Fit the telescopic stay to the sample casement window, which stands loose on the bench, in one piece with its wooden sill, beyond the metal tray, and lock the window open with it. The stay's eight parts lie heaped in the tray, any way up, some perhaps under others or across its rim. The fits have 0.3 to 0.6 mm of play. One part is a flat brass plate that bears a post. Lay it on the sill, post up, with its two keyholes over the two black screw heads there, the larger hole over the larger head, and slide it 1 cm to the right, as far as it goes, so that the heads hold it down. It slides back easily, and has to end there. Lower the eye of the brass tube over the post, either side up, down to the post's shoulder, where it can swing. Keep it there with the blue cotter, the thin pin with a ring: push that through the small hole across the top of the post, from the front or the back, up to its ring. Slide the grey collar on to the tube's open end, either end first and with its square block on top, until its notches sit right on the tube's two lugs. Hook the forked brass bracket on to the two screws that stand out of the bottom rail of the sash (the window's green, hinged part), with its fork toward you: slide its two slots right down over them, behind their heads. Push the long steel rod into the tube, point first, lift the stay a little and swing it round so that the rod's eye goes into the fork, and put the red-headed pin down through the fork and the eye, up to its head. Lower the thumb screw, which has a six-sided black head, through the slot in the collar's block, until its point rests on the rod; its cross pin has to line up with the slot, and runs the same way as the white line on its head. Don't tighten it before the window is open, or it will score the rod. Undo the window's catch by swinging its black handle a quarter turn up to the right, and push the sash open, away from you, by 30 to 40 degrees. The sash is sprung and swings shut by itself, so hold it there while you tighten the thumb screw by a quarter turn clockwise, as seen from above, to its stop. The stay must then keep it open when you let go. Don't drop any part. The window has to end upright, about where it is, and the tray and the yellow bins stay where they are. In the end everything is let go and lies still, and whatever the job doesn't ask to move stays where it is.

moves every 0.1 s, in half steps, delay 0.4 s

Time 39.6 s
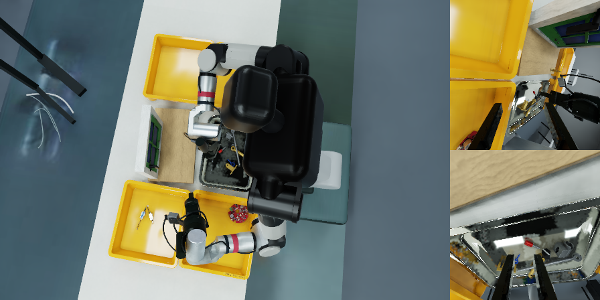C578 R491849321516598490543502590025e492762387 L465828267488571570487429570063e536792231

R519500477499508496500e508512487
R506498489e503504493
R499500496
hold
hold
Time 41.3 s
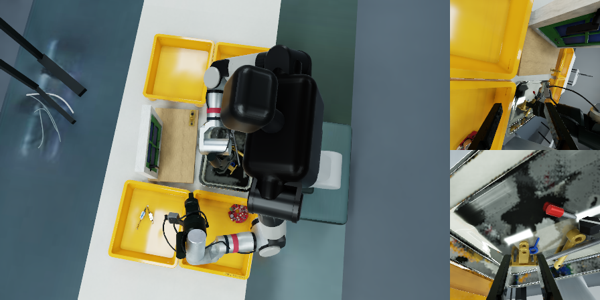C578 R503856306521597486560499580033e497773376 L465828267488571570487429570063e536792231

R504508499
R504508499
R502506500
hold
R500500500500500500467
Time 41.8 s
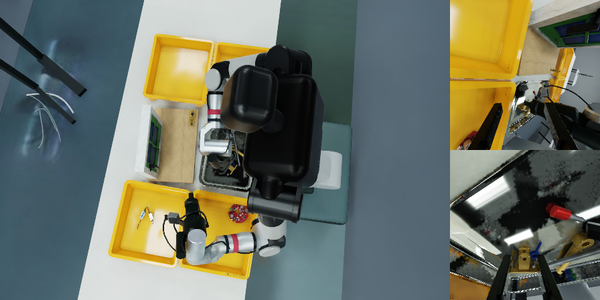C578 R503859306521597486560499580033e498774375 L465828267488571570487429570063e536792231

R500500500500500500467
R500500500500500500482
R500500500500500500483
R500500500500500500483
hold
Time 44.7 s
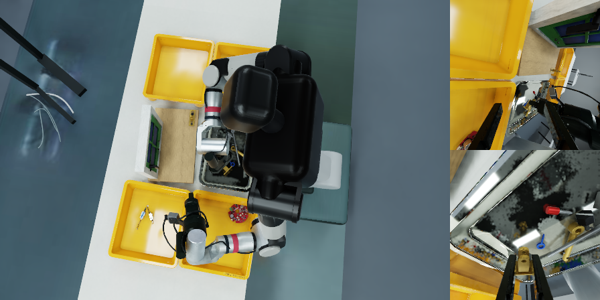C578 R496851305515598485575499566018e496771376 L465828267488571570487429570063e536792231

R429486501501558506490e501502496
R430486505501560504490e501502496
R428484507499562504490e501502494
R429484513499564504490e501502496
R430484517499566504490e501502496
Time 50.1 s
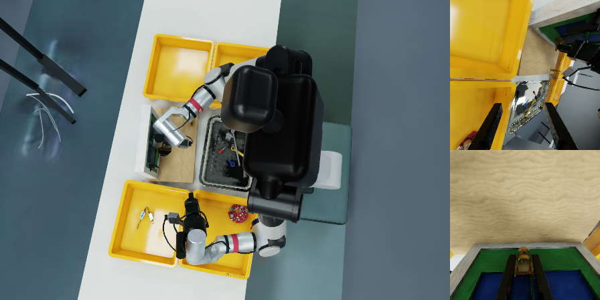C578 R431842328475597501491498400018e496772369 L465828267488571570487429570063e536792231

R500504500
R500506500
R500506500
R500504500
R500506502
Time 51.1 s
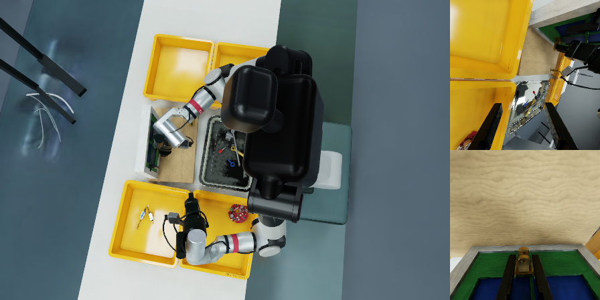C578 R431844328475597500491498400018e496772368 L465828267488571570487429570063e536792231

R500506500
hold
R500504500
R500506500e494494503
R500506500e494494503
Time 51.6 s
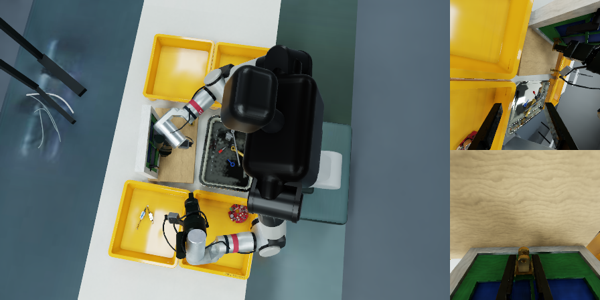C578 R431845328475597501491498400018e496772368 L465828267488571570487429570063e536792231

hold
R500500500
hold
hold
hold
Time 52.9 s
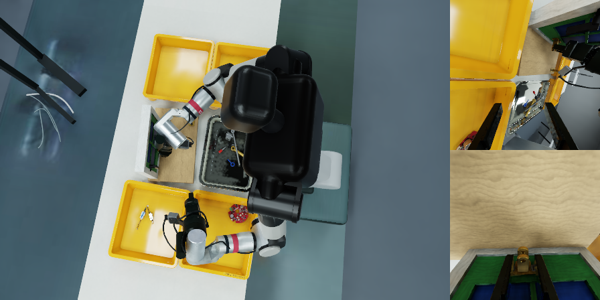C578 R431846328475597501491498400027e496772368 L465828267488571570487429570063e536792231

R508470501
R510454500
R506452499
R504458499
R500476500
R498492500
hold
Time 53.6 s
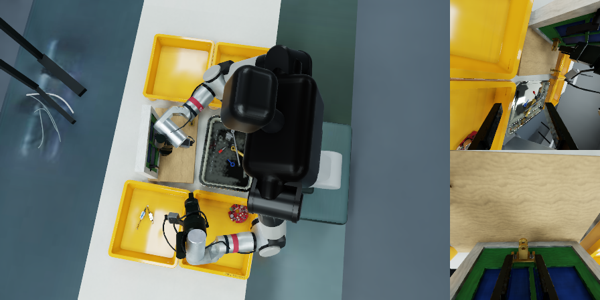C578 R433839328475597501491499400027e495771371 L465828267488571570487429570063e536792231

hold
R502500498500496500500e500500500
R509502493502488498500e500500502
R522508485501474496500e501500506
R535512479501460494500e502500512
R549516474503450493500e502502516
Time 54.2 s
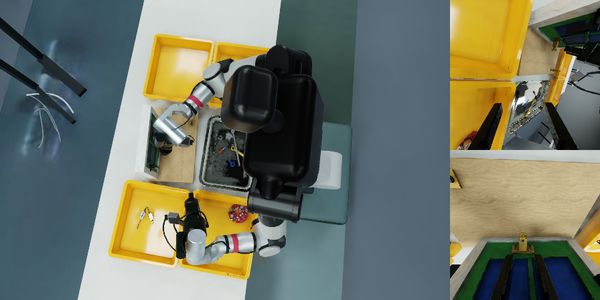C578 R433835328475597501492498400027e495770373 L465828267488571570487429570063e536792231

R563522472503442491500e505502517
R577526472502436488500e505502519
R590530478502430486500e505502521
R600532481500426484500e506504523
R611532487497426482500e508504525
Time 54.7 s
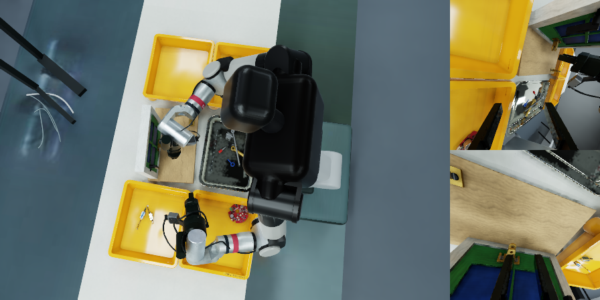C578 R442837322481598494526500403027e495771376 L465828267488571570487429570063e536792231

R620530494495428481500e508502527
R624528504493430479500e508502525
R623524510493434479500e508502525
R619518514491440479500e507500521
R614512517489446477500e507500521
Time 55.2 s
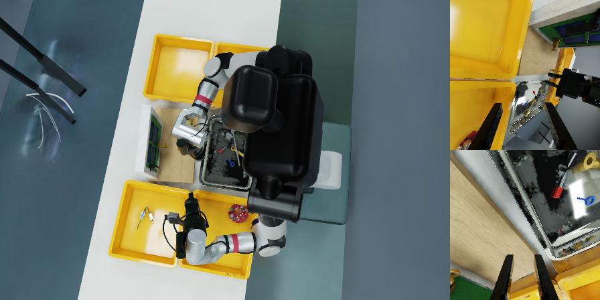C578 R468845317503599487581490442027e497771381 L465828267488571570487429570063e536792231

R598508522491454479500e507500517
R580504518491464483500e506500513
R559500513494476489500e504500512
R536500509497486494500e503500506
R515500504497494496500e503500504
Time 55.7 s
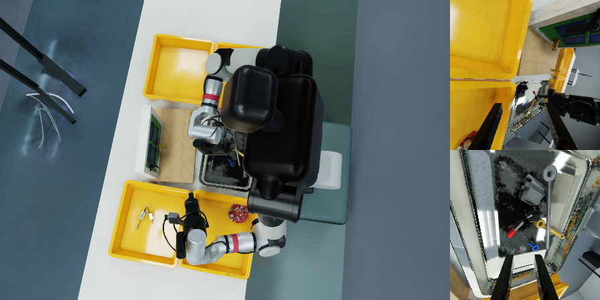C578 R500849320530595487595469496027e498771387 L465828267488571570487429570063e536792231

hold
hold
hold
hold
R504512499
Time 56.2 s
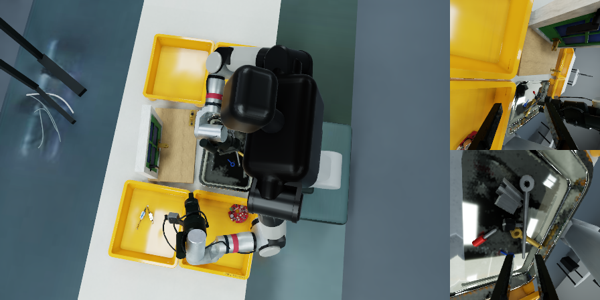C578 R510849322539591489592462513027e499771389 L465828267488571570487429570063e536792231

R510522500502500498500
R514520500
R510516497
R508518497
R510518497
R512518496
R510514497
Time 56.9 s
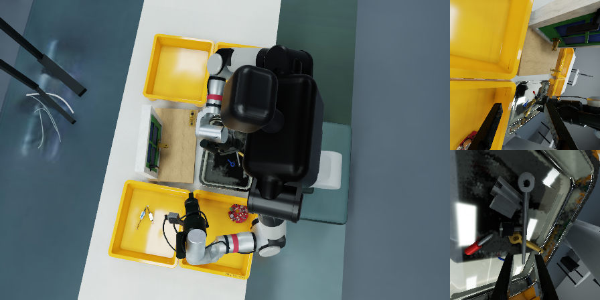C578 R512853322540591490591461512027e500773388 L465828267488571570487429570063e536792231

R506510499
R504506499
R506506497
R504504497
hold
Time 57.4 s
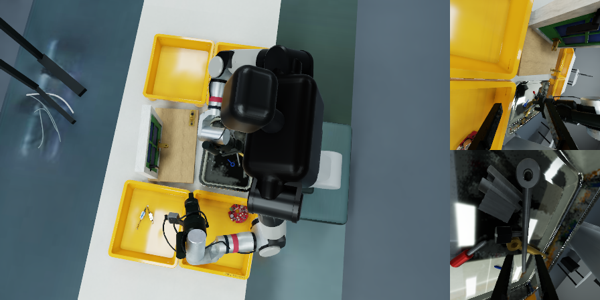C578 R513857322540591490591461512027e502775387 L465828267488571570487429570063e536792231

R502502500502498500474
R502502500502498500474
R502500498500498500488
R500500500500500500494
R500500500500500500494
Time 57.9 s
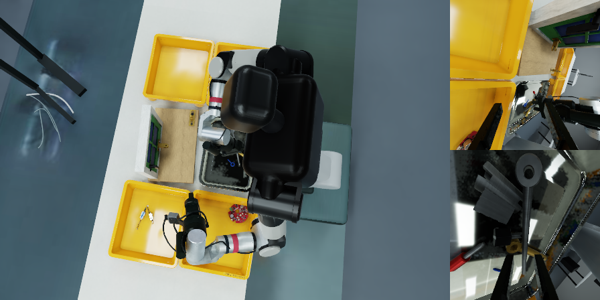C578 R514858322540591490591461512020e502775387 L465828267488571570487429570063e536792231

R500500500500500500494
R500494500
R500490500
R498480500
R498472500
R498470500
R498470500
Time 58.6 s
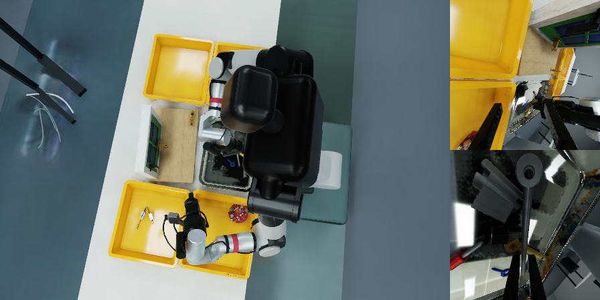C578 R514857322540591490591461513008e502775386 L465828267488571570487429570063e536792231

R498482500
R498494500
hold
hold
R502500500e502502502
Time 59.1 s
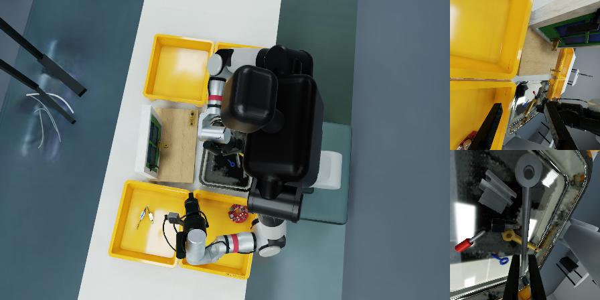C578 R514851322540591491591461513008e500773388 L465828267488571570487429570063e536792231

R505502495500504502493e508508501
R508504489501508504494e516518502
R513506482499512504493e526526500
R516506473497518507493e536534501
R518504469497522507493e545538501
R515502465497528507493e552542498
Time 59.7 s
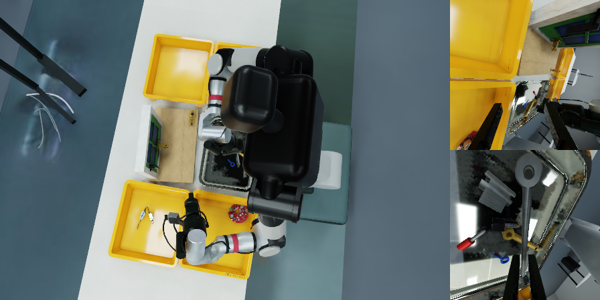C578 R514851321539592490592462510008e501774388 L465828267488571570487429570063e536792231

R507500467497536509493e561542499
R501498467498542510493e569542500
R494494473498548510493e574540497
R487492482498556510493e582538496
R479490495500562510493e586534495
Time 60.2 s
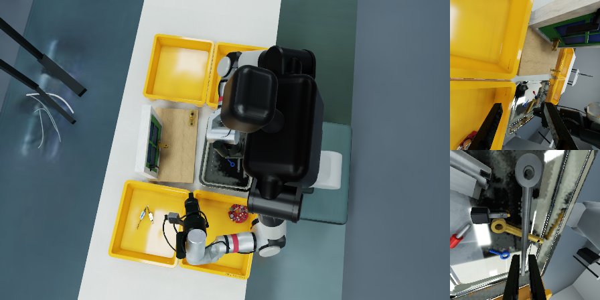C578 R516852315529594482595469490008e512783389 L465828267488571570487429570063e536792231

R475490508501566508493e590528491
R469490525503572508493e589522489
R470492543507576507493e591516486
R473492561509576507493e589510485
R481494574511576504493e587504485
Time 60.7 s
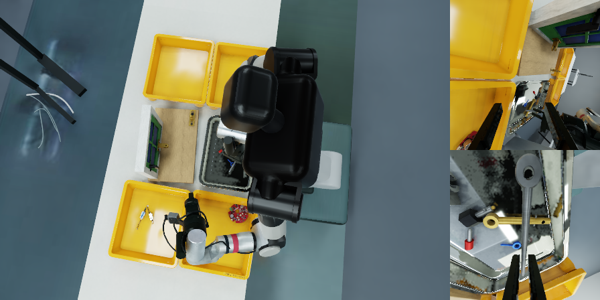C578 R511851311506596473580480444008e532792388 L465828267488571570487429570063e536792231

R489494585513574504493e580498484
R497494589513570504493e577494484
R506494592515566504493e569490486
R513494589515558504493e561488487
R516494579512548502493e553488488
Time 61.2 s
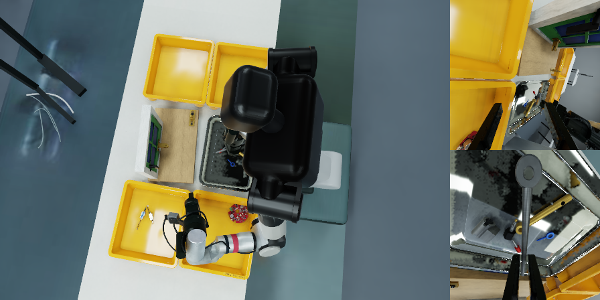C578 R503849327483598487524491403008e555795385 L465828267488571570487429570063e536792231

R518494566510540502493e541490488
R515494548509530503493e529492492
R512496526506516499493e517496493
R505498509502506500493e505498495
hold
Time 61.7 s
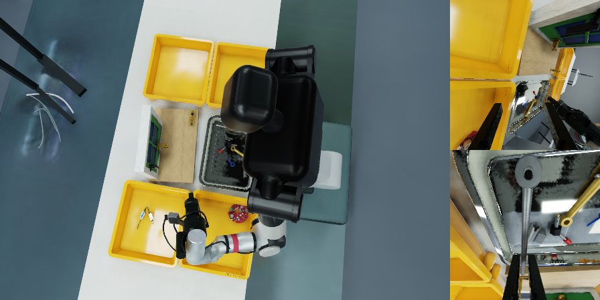C578 R505847350478597511471504404008e570793382 L465828267488571570487429570063e536792231

hold
hold
hold
hold
hold
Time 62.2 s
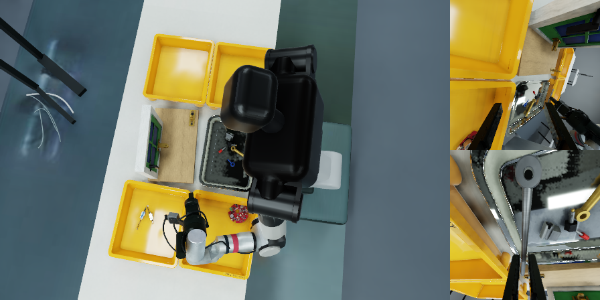C578 R507846355479596516461507408008e574792381 L465828267488571570487429570063e536792231

R498516500e498500502
R498552498500500502493e500498510
R502578500500500502493e500498516
R506564501e500498512
R504528501e501498506
R500506500
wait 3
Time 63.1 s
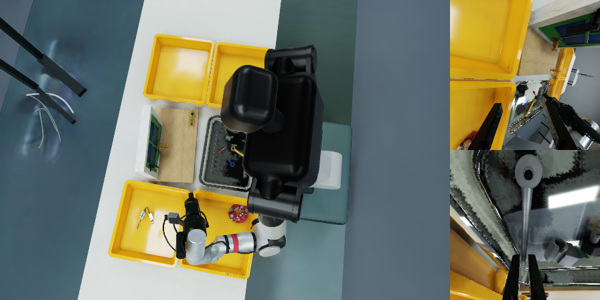C578 R507859355477596516460506408008e574791383 L465828267488571570487429570063e536792231

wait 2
R500502500
R500504500
Re522496472
R500504500e525496466
R504506497
R502504500
R500504500
R500504500
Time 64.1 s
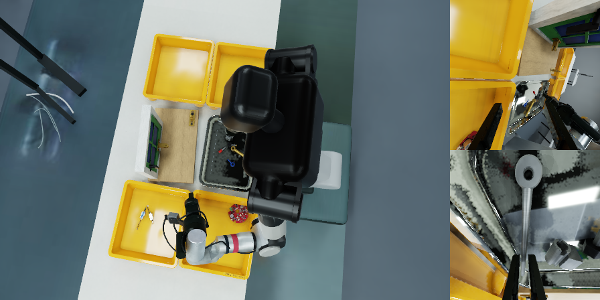C578 R507859355477596516461506408008e575791381 L465828267488571570487429570063e536792231

Re512496486
hold
R500500500
hold
hold
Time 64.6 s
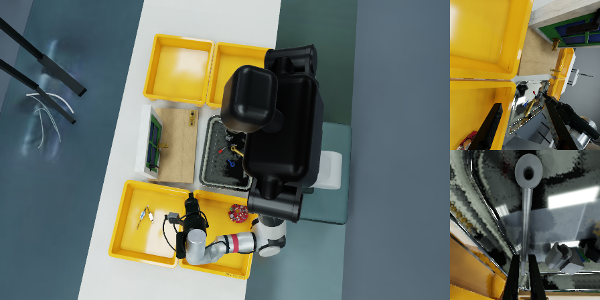C578 R507860355477596516461506408008e576791378 L465828267488571570487429570063e536792231

R500500500500498500514
R500500500500498500509
R500500500500500500505
hold
hold
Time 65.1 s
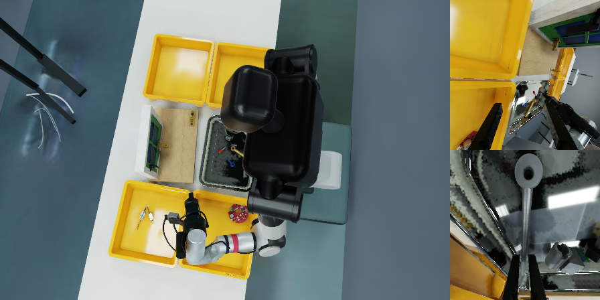C578 R507860355477596516461506408009e577791377 L465828267488571570487429570063e536792231

hold
R502494500
R504486497
R507468493
R509454491
R507452491
R503458493
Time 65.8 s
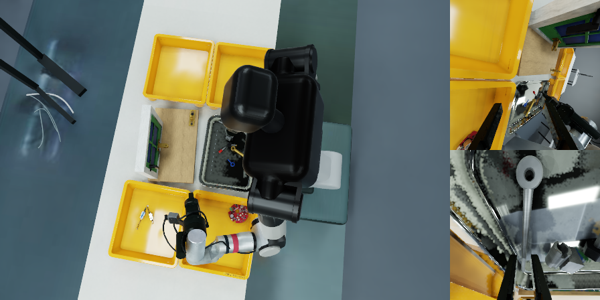C578 R507860355477596516461506408016e577791377 L465828267488571570487429570063e536792231

R501476496
R500492498
hold
hold
R499500494500496500500e498500500
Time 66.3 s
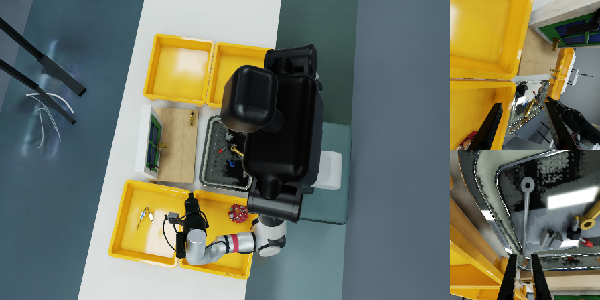C578 R509850354477596516461506408016e579790376 L465828267488571570487429570063e536792231

R493500481498486500500e490504503
R486498464496474501500e481508507
R480496448494462501500e471512510
R478494435494452501500e461514512
R478492424494442501500e453516513
R483490418496432501500e446516516
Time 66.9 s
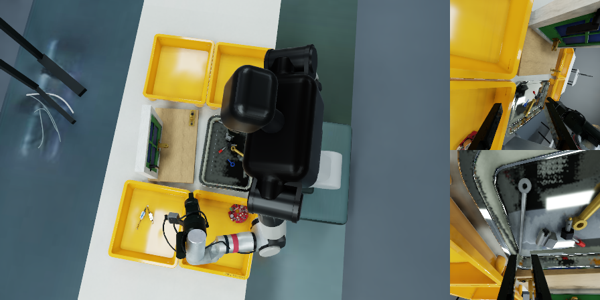C578 R508849351476596514468505406016e578791376 L465828267488571570487429570063e536792231

R489488417496424503500e440514517
R498488417499418504500e434512518
R504490422503414506500e428508519
R512494429505408507500e424506518
R520498442507406507500e421500516
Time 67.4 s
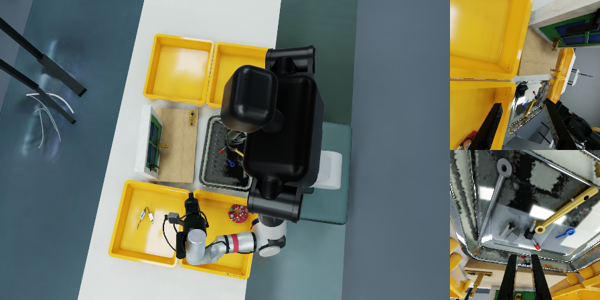C578 R503847332474596495521500402016e566794379 L465828267488571570487429570063e536792231

R524502456511408506500e419496514
R526506470513408508500e419492512
R526510486515410508500e421486512
R524514500517414506500e423482512
R520516513519418505500e427478509
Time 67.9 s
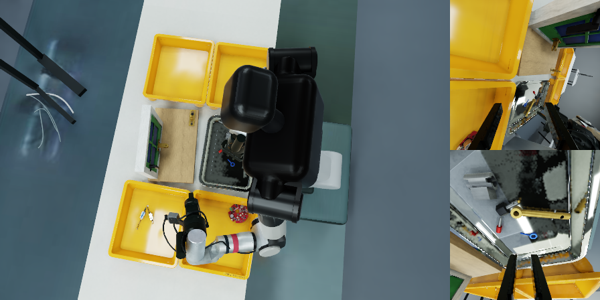C578 R507845313482596479587506451016e548795384 L465828267488571570487429570063e536792231

R516516524519424503500e432476508
R511516533518430501500e438474507
R506516538518438501500e444474506
R502516538518448501500e452476503
R497512537516456500500e460478502
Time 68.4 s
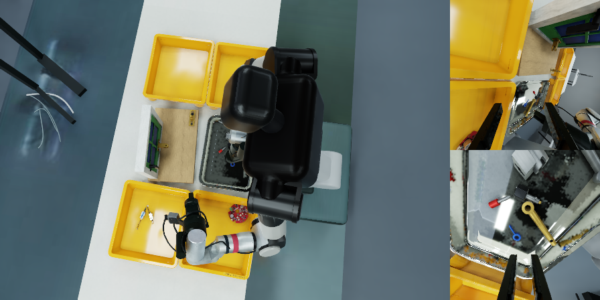C578 R514848312494598483594511532016e528792386 L465828267488571570487429570063e536792231

R495508533514464500500e468480503
R496506527510476500500e476484504
R498504516506486499500e486490504
R497502509e494496503
R498502502
